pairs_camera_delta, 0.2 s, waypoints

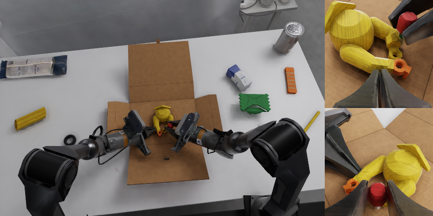R 28 66 886, -75 -21 63, 52 -77 36, 20. L -38 85 907, 71 -15 68, 52 76 -38, 0. Camera 875, -3 -43 -90

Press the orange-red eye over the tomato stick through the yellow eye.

R: position x=-1 y=+0 z=+1 rotation rx=+0.0 ry=-0.3 rz=-0.1 grip=-20 | L: position x=+6 y=+3 z=-2 rotation rx=+0.0 ry=+0.4 rz=-0.1
